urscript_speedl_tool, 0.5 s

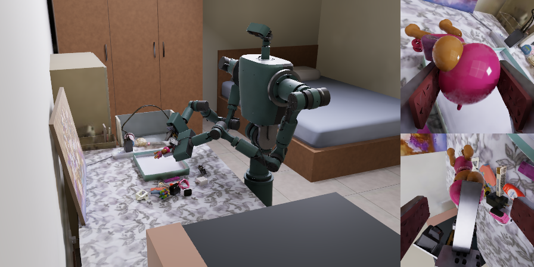R -144 703 1781, -36 45 -82, 42 86 29, 63. L -159 727 1740, -82 45 35, 15 -43 89, 38. Camera 872, 0 34 94, 100 0 0

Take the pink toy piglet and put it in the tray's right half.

speedl(in_tool([-0.002, -0.001, 0.047, 0.00, 0.00, 0.00]), a=5) # right
rq_move(66) # right
speedl(in_tool([0.000, 0.000, 0.000, 0.00, 0.00, 0.00]), a=5) # left
rq_move(190) # left
